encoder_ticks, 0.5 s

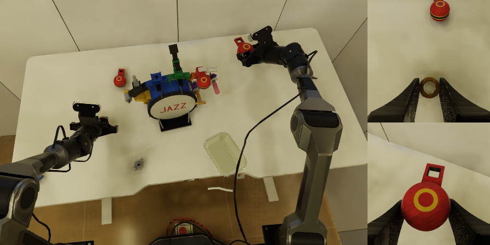R joints -8 140 -117 48 41 -69, 624 -285 91, 64 40 -65, 52 -86 -2, 58. L joints -14 101 -42 -24 -12 20, 408 236 55, 70 -7 -71, -14 -99 -3, 26. Camera -7 -15 868, 43 -3 -90, -7 -100 -1
1958,3644,713,2591,2515,1259,58,1894,3199,1570,1780,1910,2276,26

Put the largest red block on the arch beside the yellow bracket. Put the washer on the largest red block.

1977,3468,818,2512,2571,1363,16,2000,3115,1445,1669,2255,2550,0
